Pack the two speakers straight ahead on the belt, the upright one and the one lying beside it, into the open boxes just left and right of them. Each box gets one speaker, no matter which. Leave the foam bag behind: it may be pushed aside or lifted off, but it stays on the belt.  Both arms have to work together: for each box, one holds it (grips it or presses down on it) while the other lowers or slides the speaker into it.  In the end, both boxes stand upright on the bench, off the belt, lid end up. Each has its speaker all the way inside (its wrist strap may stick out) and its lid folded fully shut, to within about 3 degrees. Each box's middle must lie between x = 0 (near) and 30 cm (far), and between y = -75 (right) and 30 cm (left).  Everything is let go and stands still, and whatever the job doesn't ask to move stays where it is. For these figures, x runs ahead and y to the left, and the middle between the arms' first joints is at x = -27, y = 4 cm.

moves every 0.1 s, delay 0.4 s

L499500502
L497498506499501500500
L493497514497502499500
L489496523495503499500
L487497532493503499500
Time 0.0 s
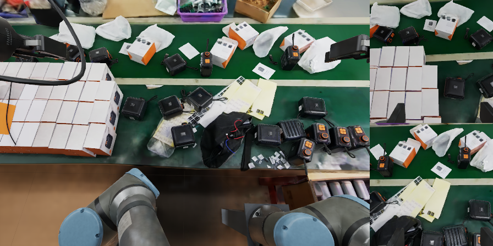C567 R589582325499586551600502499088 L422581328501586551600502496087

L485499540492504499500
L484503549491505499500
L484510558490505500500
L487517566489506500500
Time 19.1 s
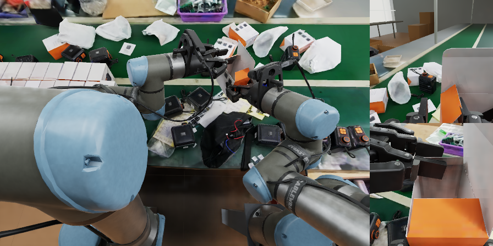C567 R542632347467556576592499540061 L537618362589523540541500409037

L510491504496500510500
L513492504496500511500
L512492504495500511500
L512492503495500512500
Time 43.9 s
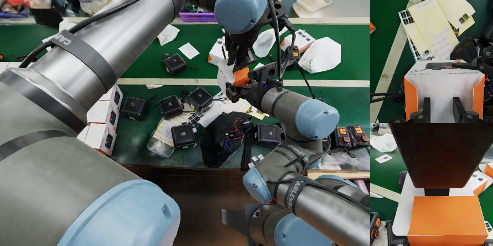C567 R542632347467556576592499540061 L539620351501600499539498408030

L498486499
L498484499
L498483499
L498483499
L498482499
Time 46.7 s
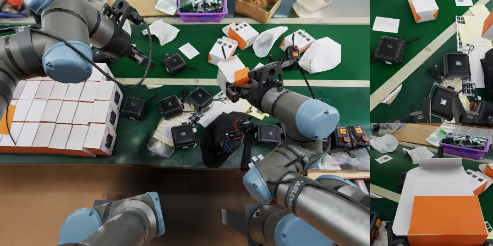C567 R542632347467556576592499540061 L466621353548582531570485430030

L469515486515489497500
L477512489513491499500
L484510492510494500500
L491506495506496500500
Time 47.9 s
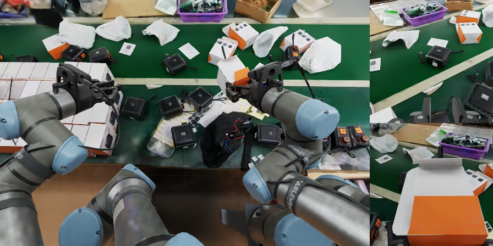C567 R542632347467556576592499540061 L441631343542558570586500448030

R574516543493533501490
R599520547493542501490
R621523544494550501490
R638525535496555501490
R649526522498557500490
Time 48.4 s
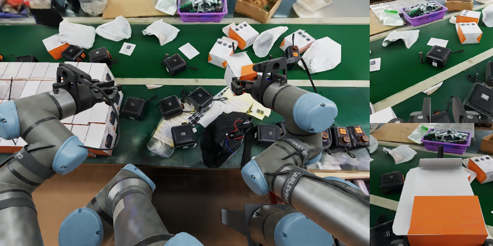C567 R556635357485560579598502518061 L441631343542558570586500448030

R654525505500556498490
R651524489501554496490
R641522476503550494490
R624520468503544493490
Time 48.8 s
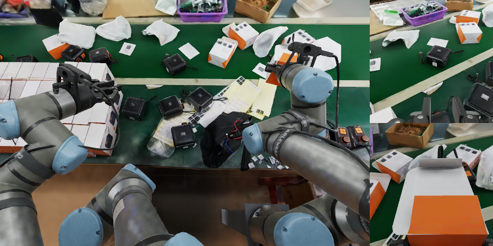C567 R604643371535565568588502452061 L441631343542558570586500448030

R603516465503536493490
R577512468502527494490
R547508478502516496490
R520504490501507498490
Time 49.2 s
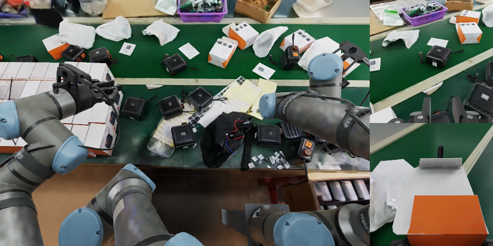C567 R657651365574559533541500409061 L441631343542558570586500448030

R505502498
hold
hold
hold
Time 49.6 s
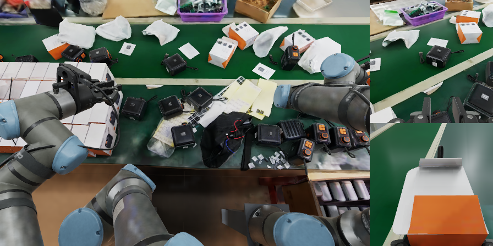C567 R678654357583554515517501401061 L441631343542558570586500448030

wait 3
R500517501
R500550501
R499564499500500499490
R499542497
R499512498
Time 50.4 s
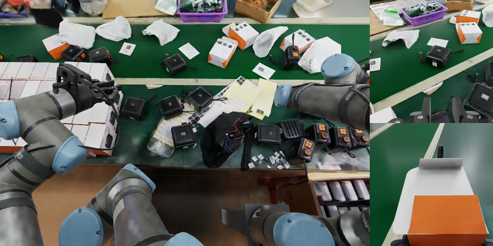C567 R678656357583554515516501401061 L441631343542558570586500448030

hold
hold
hold
R500500500499499500527
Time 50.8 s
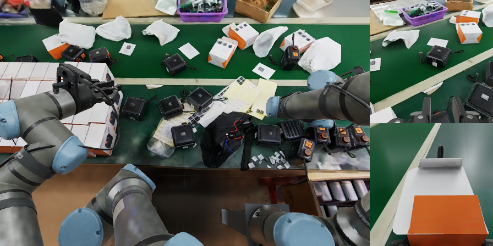C567 R678672357583553515516501401061 L441631343542558570586500448030

R500500500500499500527
R500499500500500500527
R500500500500500500519
R495497499500500500506
R491494499
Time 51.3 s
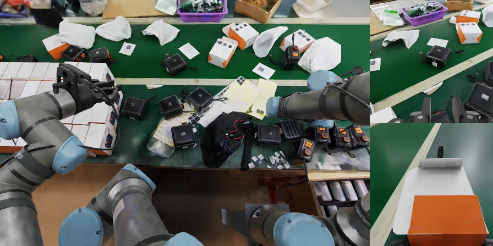C567 R678671357583553515517501402069 L441631343542558570586500448030

R487492498
R488492498
R488491498499500503500
R490490498499500505500
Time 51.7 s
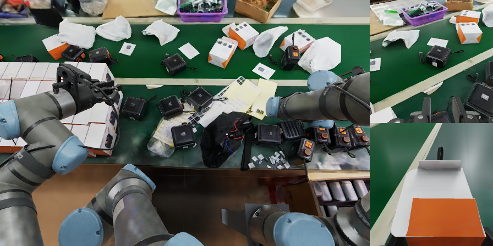C567 R676670356583553515517501401088 L441631343542558570586500448030

R492488499499500509500
R494487500499500511500
R496486500498500513500
R497486500498500513500
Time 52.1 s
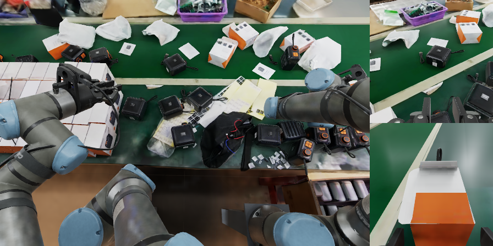C567 R672667355582556514517500401088 L441631343542558570586500448030

R498486500498500514500
R497485499498500514500
R497485499498500514500
R497485499498500514500
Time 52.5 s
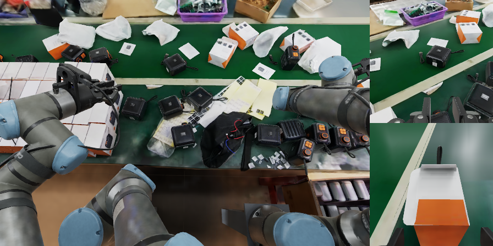C567 R670663355572568513517501401088 L441631343542558570586500448030

R498486500498500514500
R497486500498500514500
R497486500498500514500
R497485499498500514500
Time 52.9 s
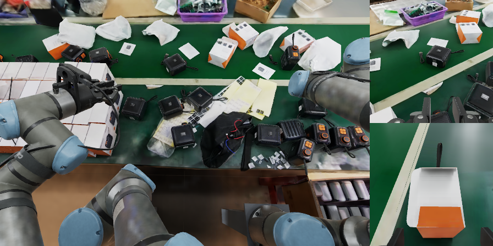C567 R669658355559580511517501401088 L441631343542558570586500448030

R498490499498500509500
R499495500499500503500
R500500500
hold
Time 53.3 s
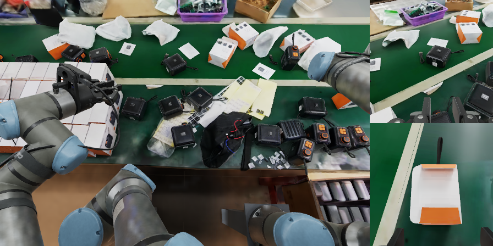C567 R667653355544590508517501401088 L441631343542558570586500448030

hold
hold
hold
R499500504500499501500
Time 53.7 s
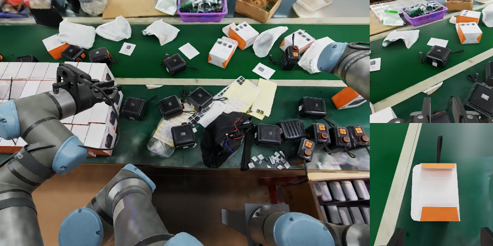C567 R667651355541591508517500401088 L441631343542558570586500448030

R494501514499497502500
R486501529498494504500
R476502544496491506500
R466503557494488507500
R457505566493486508500
R448506572493484509500
R439507574492482511500
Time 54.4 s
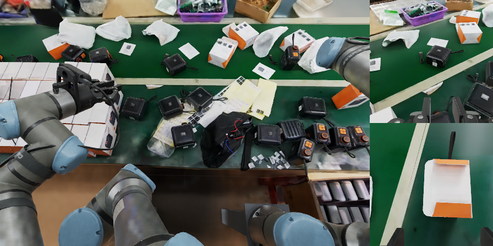C567 R663651363537593508523499403088 L441631343542558570586500448030

R430509575491481512500
R422511572491480512500
R416512567491480512500
R412513559491480512500
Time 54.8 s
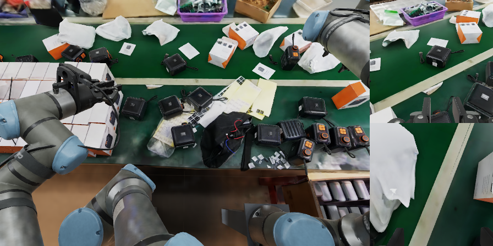C567 R645653389525597506542494409088 L441631343542558570586500448030

R410514552490481512500
R410514542491482512500
R412514534491483511500
R417514525492485510500
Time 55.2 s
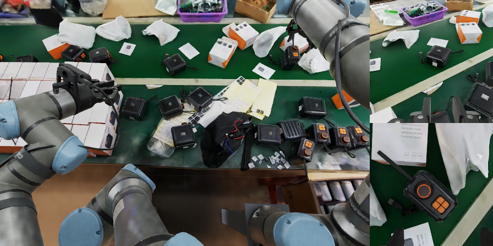C567 R614657414509600498565493424088 L441631343542558570586500448030

R425514518493486509500
R435512512494488508500
R447510507495490507500
R460508504496493505500
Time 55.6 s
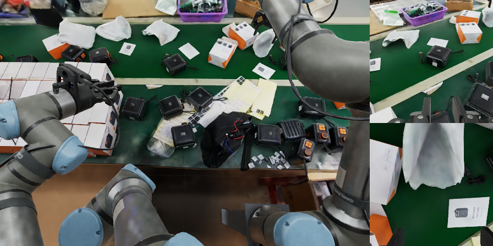C567 R582661427496599488580495441088 L441631343542558570586500448030

R476506501497496503500
R490504500
R497502500
hold
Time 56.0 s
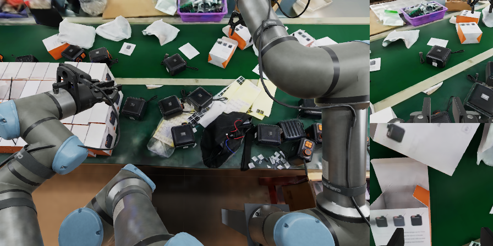C567 R561664430490597480588500452088 L441631343542558570586500448030

hold
R500502500
R500502500
hold
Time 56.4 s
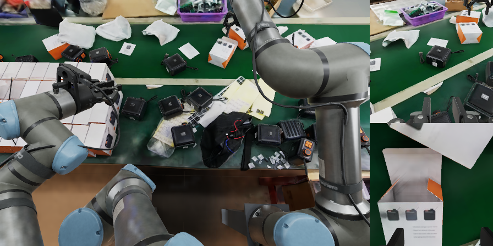C567 R558665430489597479588500453088 L441631343542558570586500448030

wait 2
R503504503500500500460 L500500500500500500540
R505507507501500500460 L500500500500500500540
R508510510501500500460 L500500500500500500540
R509510511501500499460 L500500500500500500540
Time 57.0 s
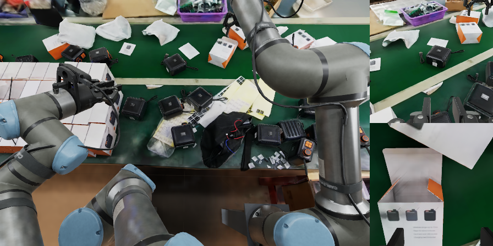C567 R558665430489597479588500453088 L441631343542558570586500448030

R509510510500501499475 L500500500500500500533
R508510510500501499483 L500500500500500500521
R508511509 L500500500500500500509
R507512509
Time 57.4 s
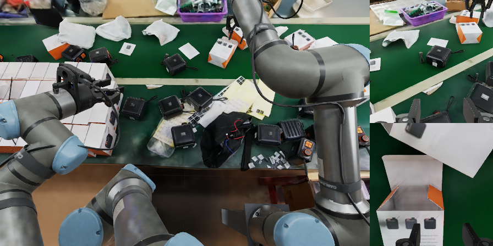C567 R560668433489597480588500453046 L441631343542558570586500448066

R505513505
R503513502499500501500
R502510499
R501509499
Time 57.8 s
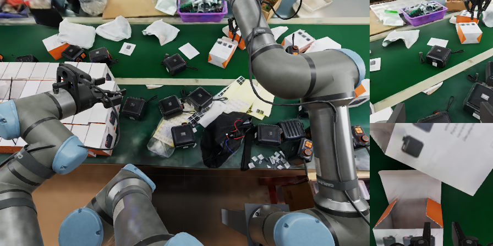C567 R563672436490597480588499453028 L441631343542558570586500448087

R500509498499500501500
R500507499
R500506499498500501500
R501509498
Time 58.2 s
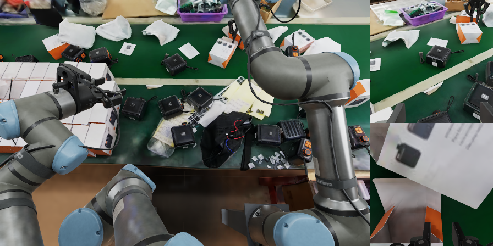C567 R563677437489597478588500453028 L441631343542558570586500448087

R500508499
R500507499
R500502500500500501500
R500503499
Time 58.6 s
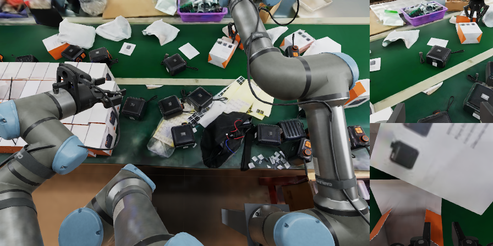C567 R563679436488596477588500453028 L441631343542558570586500448087

R500502499
R501505499499500500500
R501504499
R501502500
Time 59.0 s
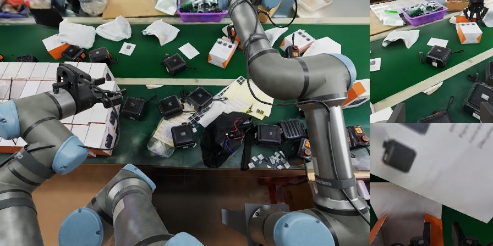C567 R562681436487596476588500453028 L441631343542558570586500448087

R501504499
R501504499499500501500
R500501500
R500500500
